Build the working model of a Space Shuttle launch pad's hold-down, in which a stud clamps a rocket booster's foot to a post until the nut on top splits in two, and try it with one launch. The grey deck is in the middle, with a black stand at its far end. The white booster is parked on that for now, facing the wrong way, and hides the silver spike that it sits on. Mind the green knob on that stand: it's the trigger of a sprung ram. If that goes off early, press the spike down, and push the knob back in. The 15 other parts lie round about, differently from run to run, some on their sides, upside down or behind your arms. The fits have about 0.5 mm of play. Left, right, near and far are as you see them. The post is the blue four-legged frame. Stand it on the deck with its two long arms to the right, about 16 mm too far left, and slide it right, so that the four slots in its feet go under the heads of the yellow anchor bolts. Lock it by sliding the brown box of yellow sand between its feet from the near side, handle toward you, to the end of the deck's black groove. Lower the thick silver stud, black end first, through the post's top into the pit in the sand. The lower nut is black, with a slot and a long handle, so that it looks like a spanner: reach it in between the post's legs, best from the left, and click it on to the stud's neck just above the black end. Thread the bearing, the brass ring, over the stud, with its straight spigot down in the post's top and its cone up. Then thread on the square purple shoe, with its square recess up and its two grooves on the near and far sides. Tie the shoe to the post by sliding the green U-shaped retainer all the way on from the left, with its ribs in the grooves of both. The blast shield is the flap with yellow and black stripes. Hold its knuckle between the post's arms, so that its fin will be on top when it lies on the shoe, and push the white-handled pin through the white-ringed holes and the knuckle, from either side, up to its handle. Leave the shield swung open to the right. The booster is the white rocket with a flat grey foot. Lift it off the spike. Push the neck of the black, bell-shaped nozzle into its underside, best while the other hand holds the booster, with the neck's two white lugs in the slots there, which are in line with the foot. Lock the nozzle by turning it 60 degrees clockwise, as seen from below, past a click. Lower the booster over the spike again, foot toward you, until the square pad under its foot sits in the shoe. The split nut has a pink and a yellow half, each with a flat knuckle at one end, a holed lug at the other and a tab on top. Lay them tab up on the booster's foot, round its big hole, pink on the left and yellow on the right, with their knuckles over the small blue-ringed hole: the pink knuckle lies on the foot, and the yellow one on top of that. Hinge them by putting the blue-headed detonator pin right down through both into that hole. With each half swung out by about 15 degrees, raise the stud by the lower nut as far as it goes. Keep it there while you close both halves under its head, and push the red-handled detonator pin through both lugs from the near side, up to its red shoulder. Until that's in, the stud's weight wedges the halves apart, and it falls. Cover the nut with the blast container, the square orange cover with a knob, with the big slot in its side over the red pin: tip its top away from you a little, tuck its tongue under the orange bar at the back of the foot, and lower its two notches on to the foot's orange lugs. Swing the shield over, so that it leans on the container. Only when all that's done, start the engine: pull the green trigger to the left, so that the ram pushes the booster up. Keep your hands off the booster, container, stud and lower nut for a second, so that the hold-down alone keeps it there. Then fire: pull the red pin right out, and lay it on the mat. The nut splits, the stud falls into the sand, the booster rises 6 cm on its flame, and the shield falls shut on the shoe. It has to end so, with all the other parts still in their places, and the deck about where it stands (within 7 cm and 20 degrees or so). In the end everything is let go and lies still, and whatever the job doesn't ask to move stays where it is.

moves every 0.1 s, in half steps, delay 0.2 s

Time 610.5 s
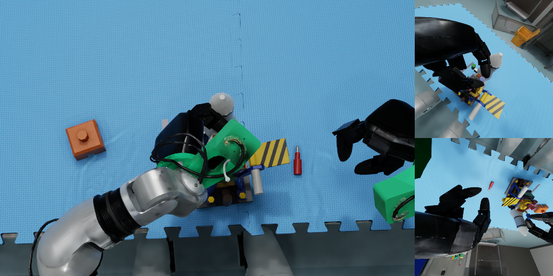C573 R554712307467593482423484561018e584668258 L507714315564576513524497403011e455689271

L502494500
L502492500
L502492502
L502494502
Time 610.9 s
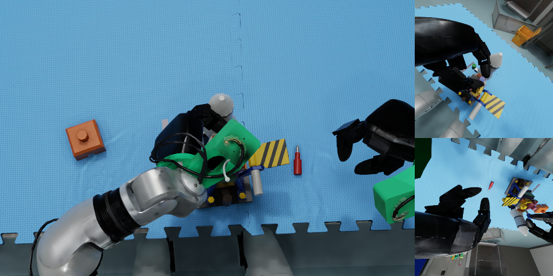C573 R554712307467593482423484561018e584668258 L507714315564576513524497403011e455689271

L502492502
L502492502
L502492502
L502492502
L502492502
L502492502
L502498500502488498494
L500502500500478498494
L496504502500470498494
L496506500498470498494
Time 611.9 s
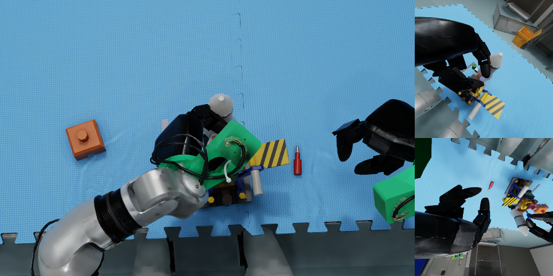C573 R554712307467593482423484561018e584668258 L507714315563576516527498404011e455690270

L496504500498478500494
L496498502500488500494
hold
L500496500
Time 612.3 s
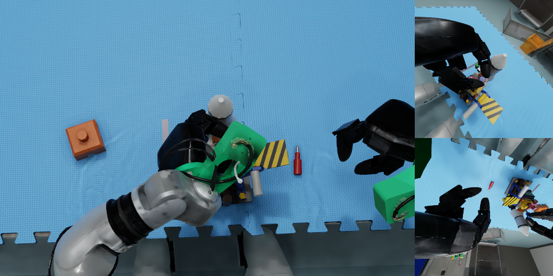C573 R554712307467593482423484561018e584668258 L507715315560576525541497409011e459694270

L502494500
L502494500
L502494500
L502494500
L502494500
L502494500
L502494500
L502496500
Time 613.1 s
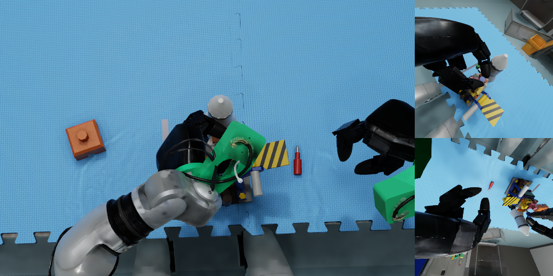C573 R554712307467593482423484561018e584668258 L507716315559576525542497409011e459694270

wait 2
L502500502
L502504502
L502506500
L500508502
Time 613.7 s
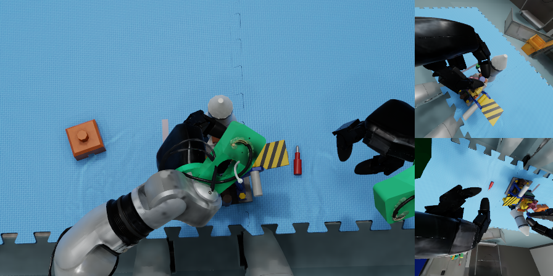C573 R554712307467593482423484561018e584668258 L507715314560576525542497409011e459694270

L500508500
L500510500
L500508500
L502506500
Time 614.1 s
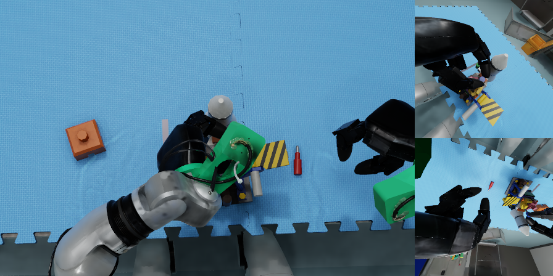C573 R554712307467593482423484561018e584668258 L507716315560576525542497409011e459694270

hold
hold
hold
hold
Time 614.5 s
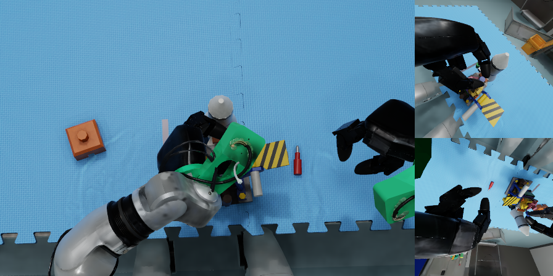C573 R554712307467593482423484561018e584668258 L507717315560576525542497409011e459695269

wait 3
L498500500
L496502498
L494502498
L492500499
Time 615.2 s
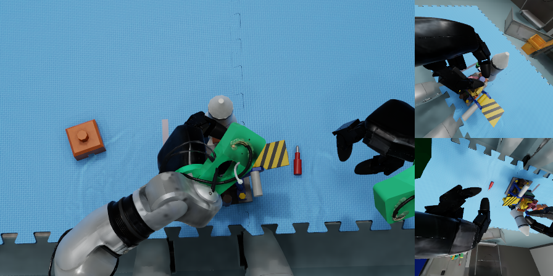C573 R554712307467593482423484561018e584668258 L507717315560576525542497409011e459695269

L492502499
L490502499
L492502499
L494502500
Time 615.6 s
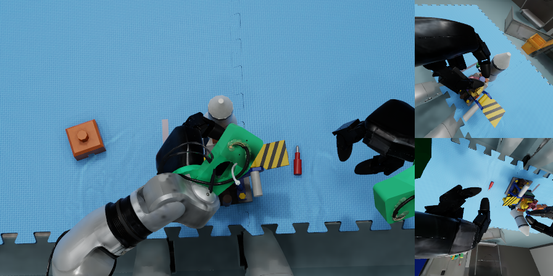C573 R554712307467593482423484561018e584668258 L506717314561575525542496409011e458695269

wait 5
L496502500
L496504500
L498506500
L500508500
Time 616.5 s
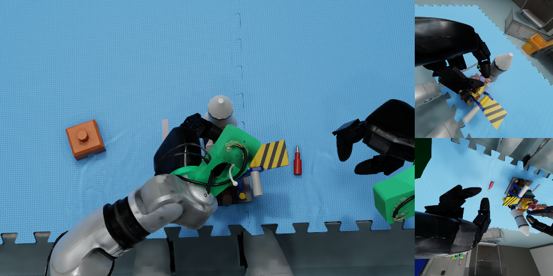C573 R554712307467593482423484561018e584668258 L505718314560576525542497409011e457695269

L500506500
hold
hold
hold
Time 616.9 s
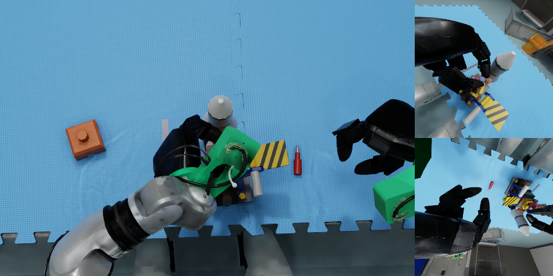C573 R554712307467593482423484561018e584668258 L505719314560576525542497409011e457696268

L500502500
L502504500
L502504500
L502504500
L502506500
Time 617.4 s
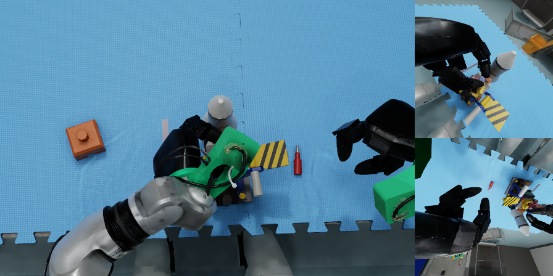C573 R554712307467593482423484561018e584668258 L505719314560576525542497409011e457696268

L502506500
L502504500
hold
hold
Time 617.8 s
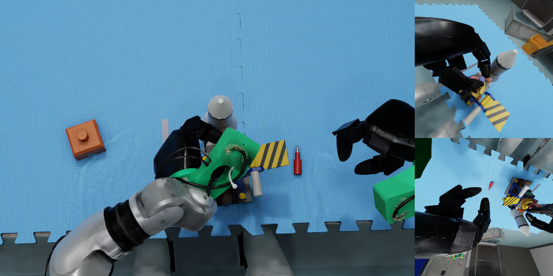C573 R554712307467593482423484561018e584668258 L505720314560576525542497409011e457696268

hold
L502504500
L502506500
L502504500
hold
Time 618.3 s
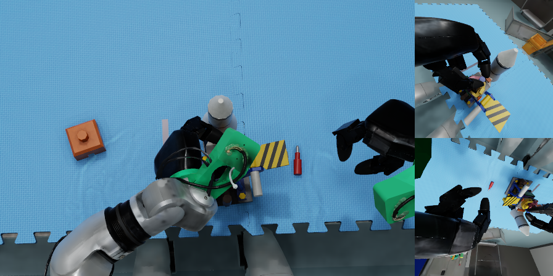C573 R554712307467593482423484561018e584668258 L506721314560576525542497409011e457696268

hold
hold
L502500500500502498519
L502500500500502498519
L502500500500500500515
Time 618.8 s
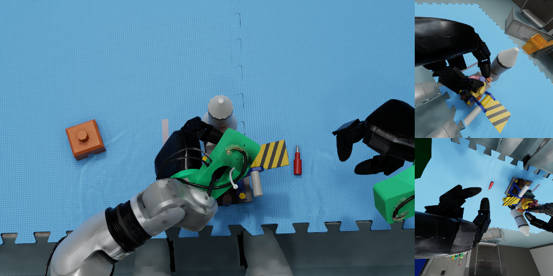C573 R554712307467593482423484561018e584668258 L506721314560576525542497409011e457696268

L498498500500500500510
L498500500500500500508
L498500500498500500506
L500498498500500500505
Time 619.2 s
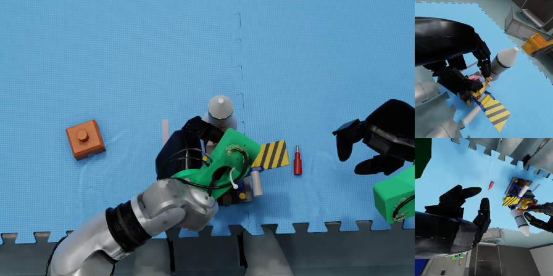C573 R554712307467593482423484561018e584668258 L506721314561576525542497409018e457696268

L500498498500500500505
L500498500500500500505
L502498498498500500505
L502500498498500500505
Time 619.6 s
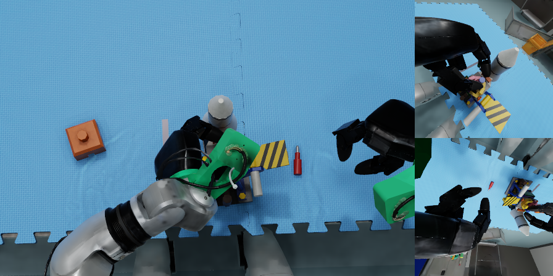C573 R554712307467593482423484561018e584668258 L506721314560576525542497409019e457696268

L500496500498500500505
L498490500500500500505
L500490500500500500505
L500492500500500500505
